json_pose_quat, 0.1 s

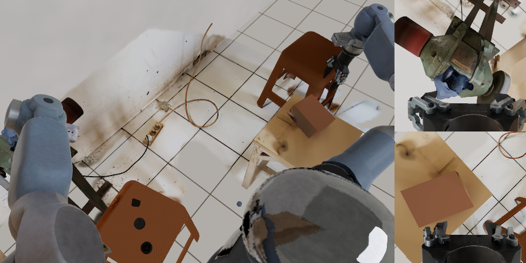R 166 -803 697, 7 7 -100, 71 -71 0, 70. L 729 127 880, 64 15 -75, -52 81 -28, 103. Camera 80 151 1594, 33 -42 -84, -78 -62 0
{"right": {"position": [0.166, -0.803, 0.697], "rotation": [0.017, -0.923, -0.383, -0.047], "gripper": 0.070}, "left": {"position": [0.729, 0.127, 0.880], "rotation": [0.351, -0.306, 0.884, -0.036], "gripper": 0.103}}

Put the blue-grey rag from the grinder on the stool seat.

{"right": {"gripper": 0.069}, "left": {"position": [0.744, 0.119, 0.881], "rotation": [0.334, -0.251, 0.909, -0.008]}}
